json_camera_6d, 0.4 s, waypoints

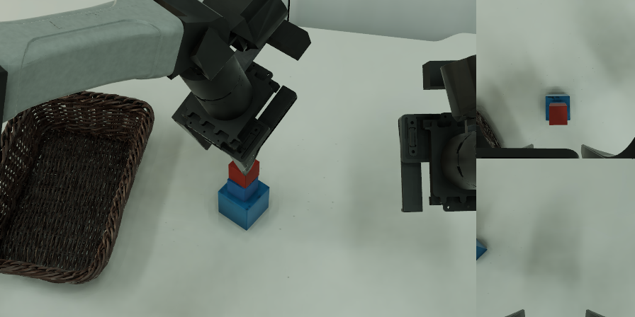R 231 51 836, -3 4 100, 100 -2 3, 74. L -15 -4 890, 25 33 91, 77 51 -39, 58. Camera 860, 0 -61 -79
{"right": {"position": [0.231, 0.051, 0.836], "rotation": [-0.026, -0.999, 0.042, 0.999, -0.025, 0.026], "gripper": 0.074}, "left": {"position": [-0.015, -0.004, 0.890], "rotation": [0.589, -0.799, 0.125, 0.769, 0.506, -0.389], "gripper": 0.058}}

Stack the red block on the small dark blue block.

{"right": {"position": [0.232, 0.050, 0.836], "rotation": [-0.019, -0.998, 0.052, 1.000, -0.018, 0.018], "gripper": 0.074}, "left": {"position": [-0.011, -0.016, 0.880], "rotation": [0.582, -0.809, 0.086, 0.765, 0.508, -0.396], "gripper": 0.058}}
